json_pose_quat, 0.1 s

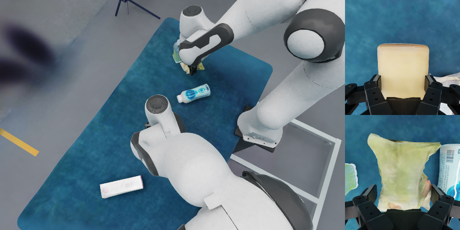R 409 -349 99, -8 7 -99, -73 68 11, 80. L 378 -7 84, -1 1 -100, -86 -51 0, 59. Camera 241 163 989, 13 -27 -95, -89 -45 0
{"right": {"position": [0.409, -0.349, 0.099], "rotation": [0.022, 0.398, -0.916, -0.050], "gripper": 0.080}, "left": {"position": [0.378, -0.007, 0.084], "rotation": [0.001, -0.868, 0.497, 0.004], "gripper": 0.059}}

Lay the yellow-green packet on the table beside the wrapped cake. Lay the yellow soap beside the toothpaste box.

{"right": {"position": [0.404, -0.343, 0.099], "rotation": [0.025, 0.401, -0.914, -0.050]}, "left": {"position": [0.376, 0.001, 0.084], "gripper": 0.020}}
